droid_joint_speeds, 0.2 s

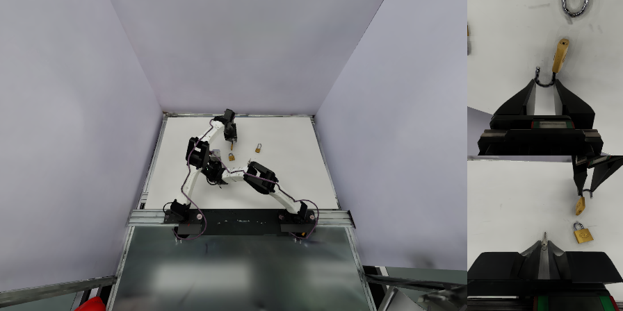R joints 66 142 95 5 61 36, 350 145 20, 95 -2 -32, -1 -100 2, 14. L joints -25 145 130 -49 7 -30, 501 36 47, 34 -29 -89, 0 95 -31, 28. Camera -198 40 992, 52 0 -86, 0 -100 1

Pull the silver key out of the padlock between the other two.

[0.01, 0.01, 0.01, -0.01, 0.01, 0.01, 1.00, 0.00, -0.01, -0.02, 0.03, 0.00, 0.00, 1.00]
